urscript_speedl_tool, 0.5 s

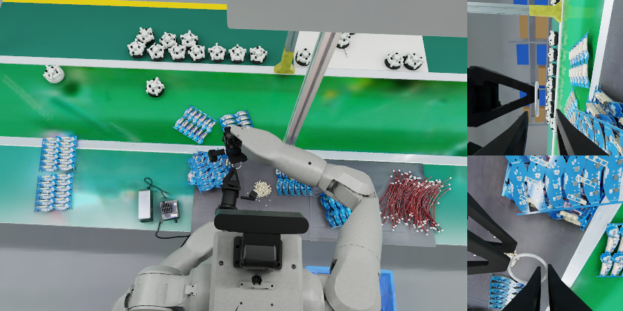R 5 1277 456, 2 100 -8, -26 9 96, 7. L -3 1290 409, 16 8 98, 1 100 -8, 28. Camera 1424, 0 94 35, 100 0 0

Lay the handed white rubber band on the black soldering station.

speedl(in_tool([0.000, 0.000, 0.000, 0.00, 0.00, 0.00]), a=5) # right
rq_move(249) # right
speedl(in_tool([-0.003, 0.001, 0.004, 0.00, 0.00, 0.00]), a=5) # left
rq_move(178) # left
